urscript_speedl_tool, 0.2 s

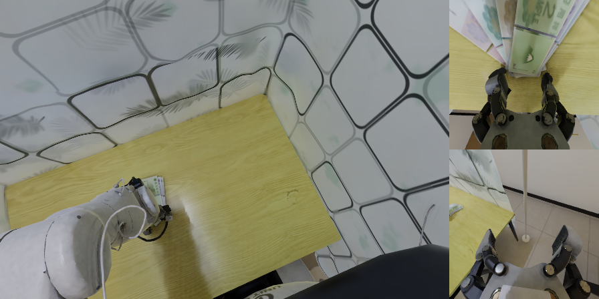R 445 607 440, -74 28 60, 63 1 77, 120. L -211 893 81, 1 100 0, 86 -1 52, 68. Camera 912, 0 94 34, 100 0 0

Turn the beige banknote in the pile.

speedl(in_tool([0.000, 0.000, 0.000, 0.00, 0.00, 0.00]), a=5) # right
rq_move(0) # right
speedl(in_tool([0.042, 0.006, -0.007, 0.00, -0.01, 0.29]), a=5) # left
rq_move(65) # left
